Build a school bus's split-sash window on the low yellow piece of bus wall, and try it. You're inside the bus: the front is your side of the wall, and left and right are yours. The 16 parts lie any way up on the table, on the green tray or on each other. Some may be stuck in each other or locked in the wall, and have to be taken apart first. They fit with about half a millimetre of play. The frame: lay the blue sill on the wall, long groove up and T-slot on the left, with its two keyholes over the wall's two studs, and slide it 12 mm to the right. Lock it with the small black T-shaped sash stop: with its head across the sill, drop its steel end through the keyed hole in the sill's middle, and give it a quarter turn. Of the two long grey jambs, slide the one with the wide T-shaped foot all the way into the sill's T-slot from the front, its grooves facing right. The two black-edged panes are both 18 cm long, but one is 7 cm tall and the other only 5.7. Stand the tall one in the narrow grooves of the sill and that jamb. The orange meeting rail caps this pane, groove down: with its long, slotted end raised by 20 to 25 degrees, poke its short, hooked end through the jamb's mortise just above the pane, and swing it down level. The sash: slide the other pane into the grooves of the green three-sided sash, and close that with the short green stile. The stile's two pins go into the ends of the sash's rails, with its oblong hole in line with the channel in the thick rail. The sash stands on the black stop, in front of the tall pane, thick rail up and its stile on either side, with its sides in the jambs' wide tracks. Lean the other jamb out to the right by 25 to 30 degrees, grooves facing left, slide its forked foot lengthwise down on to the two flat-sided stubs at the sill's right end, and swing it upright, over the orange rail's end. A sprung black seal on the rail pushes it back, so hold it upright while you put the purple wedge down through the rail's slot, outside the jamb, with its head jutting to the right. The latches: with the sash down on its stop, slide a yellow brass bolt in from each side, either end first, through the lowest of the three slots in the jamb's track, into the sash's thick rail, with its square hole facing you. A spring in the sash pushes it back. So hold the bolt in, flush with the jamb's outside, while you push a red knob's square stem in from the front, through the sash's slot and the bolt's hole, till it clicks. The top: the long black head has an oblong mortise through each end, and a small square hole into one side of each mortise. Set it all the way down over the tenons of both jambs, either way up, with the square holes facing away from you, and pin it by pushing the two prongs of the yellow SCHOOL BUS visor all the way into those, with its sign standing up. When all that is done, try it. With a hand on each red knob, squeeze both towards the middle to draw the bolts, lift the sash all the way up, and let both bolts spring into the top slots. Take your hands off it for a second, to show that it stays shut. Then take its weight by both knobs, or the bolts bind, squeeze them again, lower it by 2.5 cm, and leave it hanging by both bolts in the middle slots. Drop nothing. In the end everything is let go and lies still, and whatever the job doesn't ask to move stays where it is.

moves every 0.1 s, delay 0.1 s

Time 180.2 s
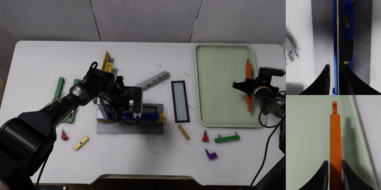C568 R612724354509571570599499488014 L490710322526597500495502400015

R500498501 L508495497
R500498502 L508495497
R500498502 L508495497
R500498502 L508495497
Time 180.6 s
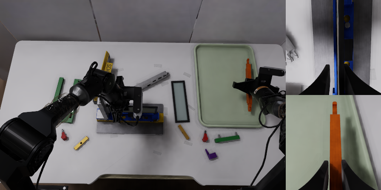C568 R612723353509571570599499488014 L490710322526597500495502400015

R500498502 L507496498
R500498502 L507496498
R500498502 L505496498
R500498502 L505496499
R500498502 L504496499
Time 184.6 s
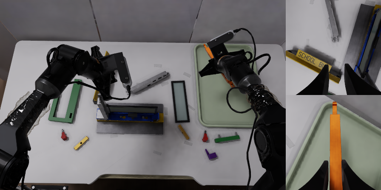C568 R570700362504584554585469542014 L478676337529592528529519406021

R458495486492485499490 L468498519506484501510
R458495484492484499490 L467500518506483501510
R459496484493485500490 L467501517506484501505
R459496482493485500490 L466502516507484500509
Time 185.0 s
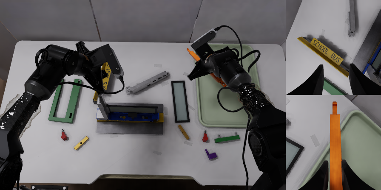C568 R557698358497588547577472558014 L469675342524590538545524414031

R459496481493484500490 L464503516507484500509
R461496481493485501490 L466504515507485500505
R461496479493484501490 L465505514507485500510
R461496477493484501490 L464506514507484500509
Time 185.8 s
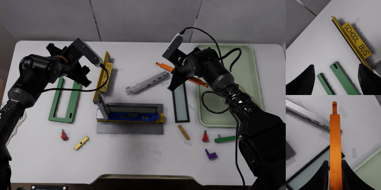C568 R532693346481593532553482583014 L449678349511583555573531439058

R465497474494484502490 L464514507508486498512
R464497472494483502490 L463516505509486497512
R467498474494484502490 L466516504508487497506
R467498471494483502490 L467520500509487496514
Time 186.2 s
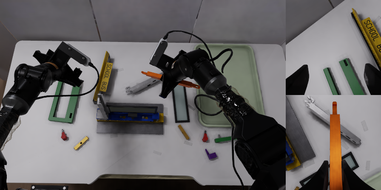C568 R521691339474594524537487592014 L438683350505578562583531454070

R467499470493483502490 L468524496509488494513
R470501471493484502490 L472524495509489494507
R470502471493484502490 L477527491508491492516
R470504470493484502490 L482530487508492491516
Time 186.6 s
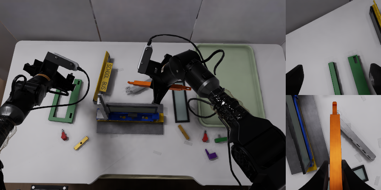C568 R511688332468594515522491597014 L429692348501573569591528469090

R470505469493484502490 L485532485508493490508
R473507472494486502490 L491533482507494488500
R476510476494488501490 L496535479506495486500
R479512480494490501490 L501538476505497486500
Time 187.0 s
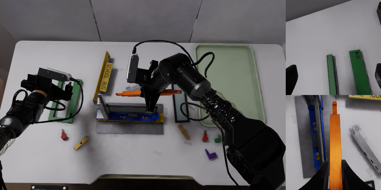C568 R503687325464593508508495600014 L426701342503568574596519478098

R486511486495493500490 L502527484504499490500
R492509491496496500490 L502526485503499492500
R496508494497498500490 L503526485503499492500
R497507495497499500490 L503529482502498492500
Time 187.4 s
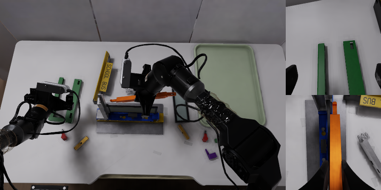C568 R499689322464593504502497600014 L426711336509564577598507482098

R497507495497499500490 L502525484502498493500
R497507495497499500490 L501519488502498495500
R497507495497499500490 L499516492501498498500
R498507495497499500490 L498514494
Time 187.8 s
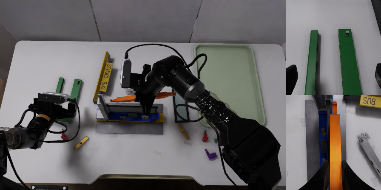C568 R499689322463593503502497600014 L427718332511562578599500485098

R498507496 L496514494
R499506497 L497513494
R500506498 L497513494500499501500
R500505498 L497512494
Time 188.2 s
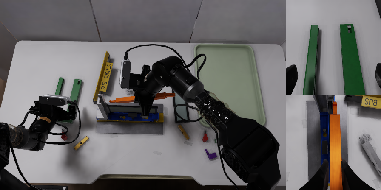C568 R499689321463593502502498600014 L426721331510561578599501486098

R500505497 L497512494
R500504498 L498509495
R500504498 L499507495
R500504498 L499505495
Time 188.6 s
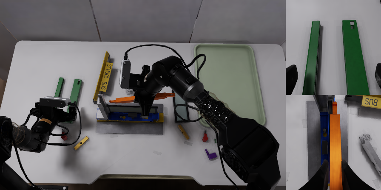C568 R499689321463593502502498600014 L426723331509561579599502487098

R500504498 L499504495
R500504497 L499504495
R500504498 L499504495
R500504498 L500504495
R500504498 L500504495
R500504498 L499504495
R500504498 L499504495
R500504498 L499504495
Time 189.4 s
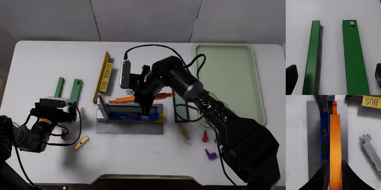C568 R499690321463593502502499600014 L426723331509561579599502487098

R501503498 L500504495
R501501499 L500504495
R501501499 L500504495
R501501499 L499504496
L499504496
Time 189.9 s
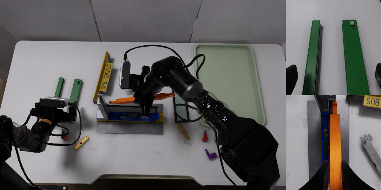C568 R499690321463593501502499600014 L426723331509561579599501487098

L499503496
L500503497
L500503497
L500503497
L500503497
L500502497
L500502497
L500502497
L500503497
L500502497
L499502497
R498502499 L499502497
R495504498 L500502497
R494505497499500500490 L500503497
R494504498 L500502497
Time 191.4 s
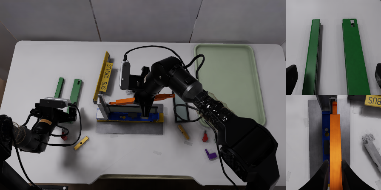C568 R498691320464593500501500600014 L426724331509561579599502487098

R496501500 L500502497
R497499501 L500502497
R497499501 L499502497
R497499501 L499502497
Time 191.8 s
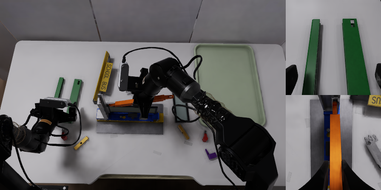C568 R498692320464593499500501600014 L426724331509561579599502487098

R497498501 L500502497
R497498501 L500502497
R497498501 L500502497
R497498501 L500502497
R497499501 L500502497
R498499501 L500502497
R498499502 L500502497
R498499502 L500502498
R498498502 L501501499
R498498502
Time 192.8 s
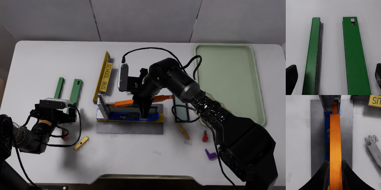C568 R498692319464593499500501600014 L426724330509561578599502487098

R498498502
R498499502
R498499502
R498498502
R497498503
R496498503
R496498503
R497498502
R498498502
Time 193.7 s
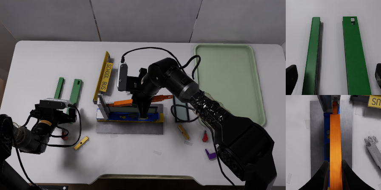C568 R497692320464593499501501600014 L426724330509561578599502487098

R499498502
R499498502
R499498501
hold
hold
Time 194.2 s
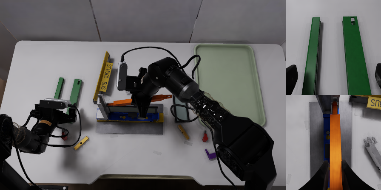C568 R496692320463593500501501600014 L426724330509561578599502487098

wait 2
R498500501
R496501501
R495502501
R495503500
R495503500
R494503501
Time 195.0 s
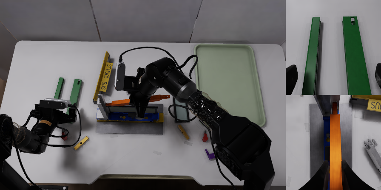C568 R495692320463593500501501600014 L426724330509561578599502487098

R494503501
R494503501
R496502501
R498502501
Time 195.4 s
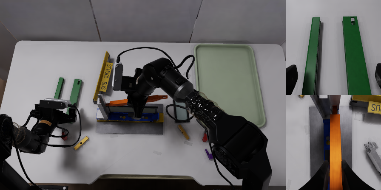C568 R493693320463593499502501600014 L426724330509561578599502487098

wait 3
R499502501
R497502501
R496502501
R495502500
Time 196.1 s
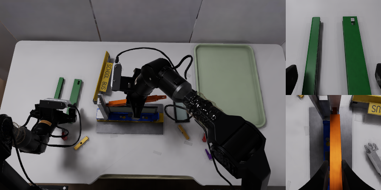C568 R492693320463593499501501600014 L426724330509561578599502487098

R495502500
R495502500
R495502501
R495502501
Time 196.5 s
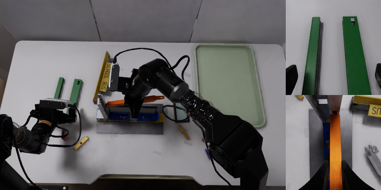C568 R490694320464593500501501600014 L426724330509561578599502487098

R497502500
hold
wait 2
R500503500500501503490 L500503503
R501505500501501506490 L500507506
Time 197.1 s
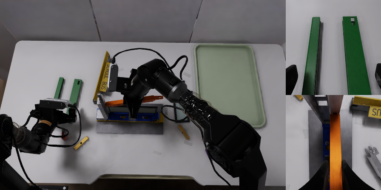C568 R490694320464593500501501600014 L426725330509562578599502487098

R502507500501501508490 L501508510
R502508500500501510490 L500507515
R502509500500501511490 L501506517
R502509501500500511490 L501506517
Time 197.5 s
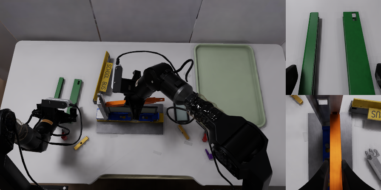C568 R491696320455589501502500600014 L426728332510563577599501487098

R502509501500500511490 L501506516
R502509500500500511490 L501505516
R501507500500501508490 L501503512
R501507500500501508490 L501502511
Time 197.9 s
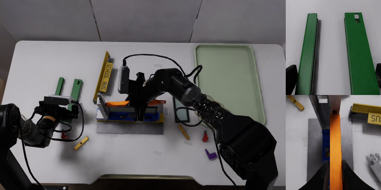C568 R491699320445583501502500600014 L426731336510563577599501487098

R501508500499501509490 L500501510
R501509500500500511490 L500500509
R501509500500500511490 L500499506
R501509500500500511490 L500499504
